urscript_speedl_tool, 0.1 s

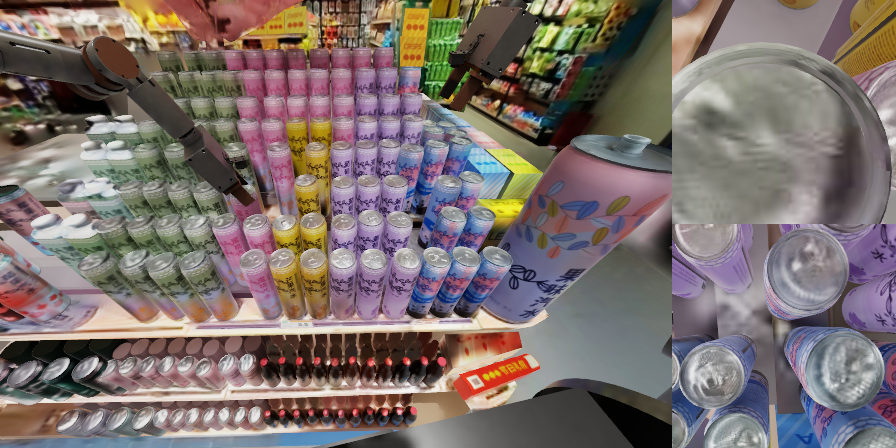R 253 119 558, -36 93 7, 4 -6 100, 72. L -225 294 463, 36 92 18, 46 0 -89, 72. Base. Head -10 42. Camera 617, -1 65 76, 100 1 0

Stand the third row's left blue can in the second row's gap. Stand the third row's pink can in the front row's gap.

speedl(in_tool([-0.102, -0.060, 0.150, 0.06, 0.01, 0.11]), a=5) # right
rq_move(1) # right
speedl(in_tool([0.000, 0.000, 0.000, 0.00, 0.00, 0.00]), a=5) # left
rq_move(1) # left
set_base([0.000, 0.000, 0.00])
set_head([0.00, 0.00])
